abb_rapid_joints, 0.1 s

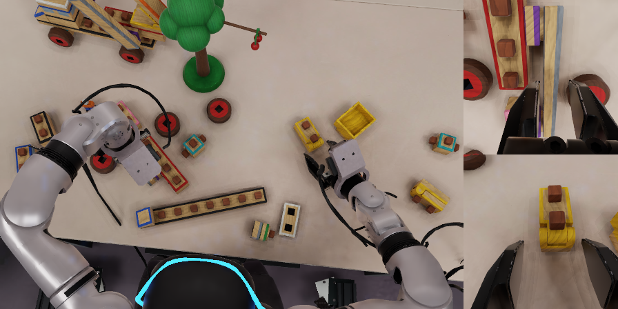R joints -48 -75 71 5 77 -5 12, 342 -182 34, 71 49 -50, 56 -83 -1, 48. L joints -98 65 -103 18 -12 -25 -73, 293 184 61, -4 0 -100, -70 72 3, 25. Camera 75 -31 917, 27 2 -96, 9 -100 0
T_ROB_R: MoveAbsJ [-47.9,-75.5,71.1,4.5,77.3,-4.6,12.2], vmax, fine, tool0;
T_ROB_R: g_MoveTo 48.2;
T_ROB_L: MoveAbsJ [-97.8,65.2,-102.6,17.9,-11.9,-24.8,-72.9], vmax, fine, tool0;
T_ROB_L: g_MoveTo 25.0;

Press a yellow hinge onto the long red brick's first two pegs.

T_ROB_R: MoveAbsJ [-47.8,-75.3,71.0,6.0,77.4,-4.8,12.8], vmax, fine, tool0;
T_ROB_R: g_MoveTo 49.1;
T_ROB_L: MoveAbsJ [-100.1,64.9,-106.3,18.2,-13.4,-25.4,-71.3], vmax, fine, tool0;
T_ROB_L: g_MoveTo 25.5;
